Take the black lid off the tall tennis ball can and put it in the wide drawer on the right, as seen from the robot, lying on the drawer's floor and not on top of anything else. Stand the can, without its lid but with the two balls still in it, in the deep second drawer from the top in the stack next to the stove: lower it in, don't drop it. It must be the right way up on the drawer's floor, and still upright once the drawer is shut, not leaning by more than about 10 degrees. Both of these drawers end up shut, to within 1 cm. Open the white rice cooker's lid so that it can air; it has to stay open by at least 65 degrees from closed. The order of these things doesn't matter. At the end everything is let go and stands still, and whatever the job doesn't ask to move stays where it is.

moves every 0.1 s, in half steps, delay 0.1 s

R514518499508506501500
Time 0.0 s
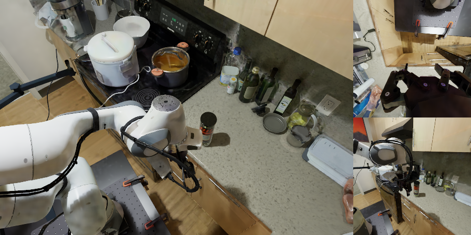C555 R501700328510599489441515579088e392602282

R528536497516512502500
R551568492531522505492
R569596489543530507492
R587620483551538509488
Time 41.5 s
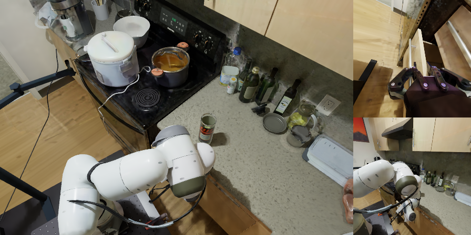C555 R490813381470564570570465562039e501656319

R454522447470494521493
R438522432468494522500
R427522421468492522500
R418520414466492522500
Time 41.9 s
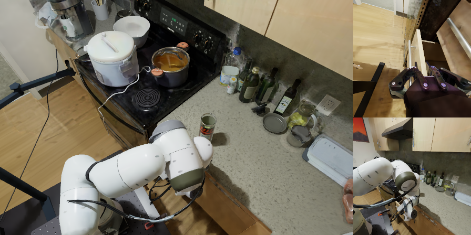C555 R487812378463568563574481564033e499653323

R414520413466492522500
R414518413466492522500
R423516420470492519500
R430514427474492517500
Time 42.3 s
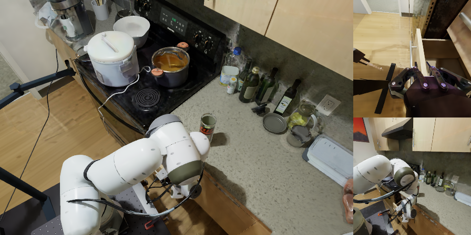C555 R480812371456571556576496565033e497651326

R448512443481492510500
R463512458487492505500
R477510470492492503500
R484510478494492501500
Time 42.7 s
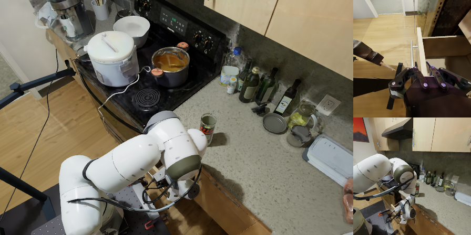C555 R474813366451572550575505566033e496650328

R488510479496492500500
R488510479496494500500
R488510479496494500500
R488510479496494500500
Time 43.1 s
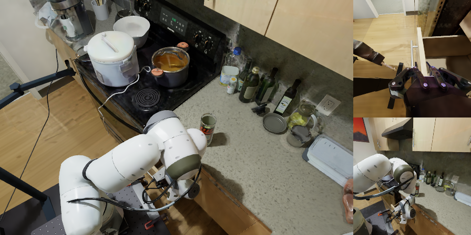C555 R474813365451572549575506566033e495650329

R488510479496494498500
R488510479498492498500
R488510479498492498500
R488510479498492498500
R488510479498492498500
R488510479498492498500
R488510481498494498500
R488510481496494498500
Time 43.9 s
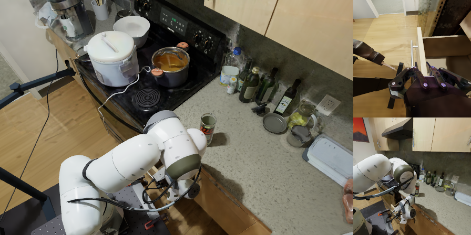C555 R473813365451572549575506566033e495650329

R488510481
R500484484
R513460489
R527414493498490496500
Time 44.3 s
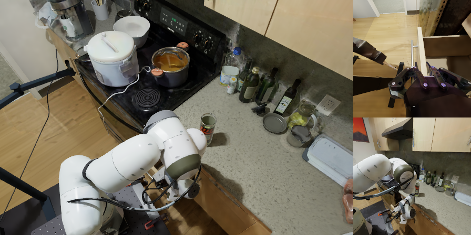C555 R473813364450573547574507567033e495648329

R540374500499486492500
R544338513502470484506
R541316526503458475506
R535306530503448470512
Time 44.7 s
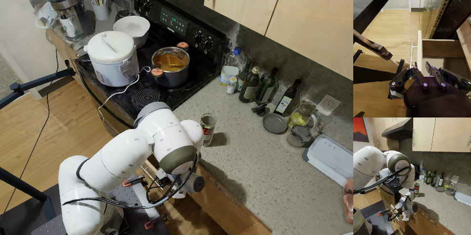C555 R480797363450577540564503576039e486633329

R529304531503444468507
R525306529505444467513
R525310525505444467507
R528314519505444467514
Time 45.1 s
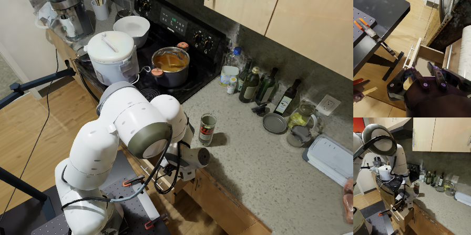C555 R485775368454584527542494591049e469614328

R530316517505444467510
R532316517505442467514
R532318517503442468508
R534322518503442468514
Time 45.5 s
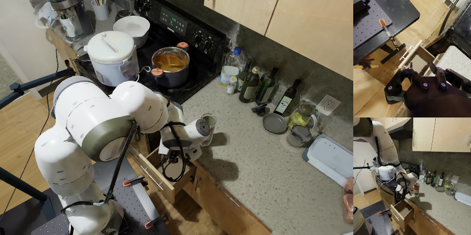C555 R490750372463592515511488599065e449600319

R536328518502444466507
R543342524502442466512
R549354529502442466507
R562372536503440468512
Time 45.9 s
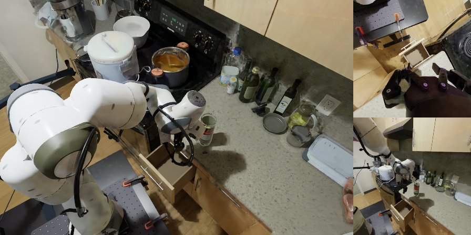C555 R495724375479598506477489597081e433595308

R573386540501442470507
R603408555501448476505
R628426569500454482500
R647460579499460486500
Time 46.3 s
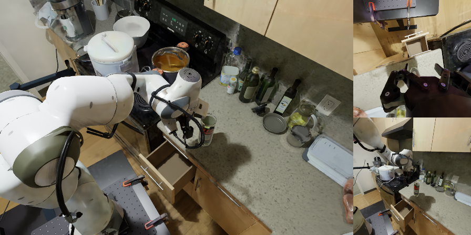C555 R504710380493600504455493589088e428594305

R662494583497466488500
R655520578495470492500
R647532573495474494500
R623528561498478496500
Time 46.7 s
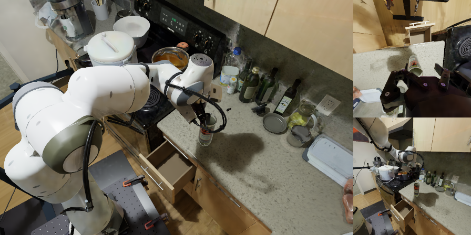C555 R524707390501600502441499581088e439596313

R604522553500482496500
R577512538502486498500
R555504524502490498500
R540500516502492498500
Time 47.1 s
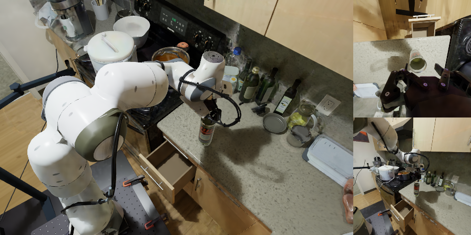C555 R532710395502600502437500578088e447600319

R533498510502492498500
R529498509502492500500
R529500507502492500500
R527502507500494500500
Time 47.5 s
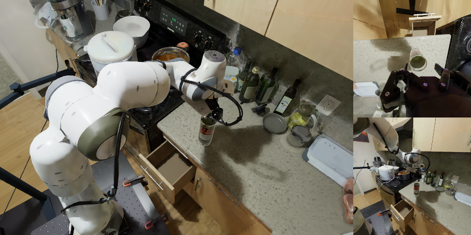C555 R533710396502600502437500578088e448600320

R527502507500494500500
R527502507
R527502507
R527502507
R527502507
R523502508
R515504504
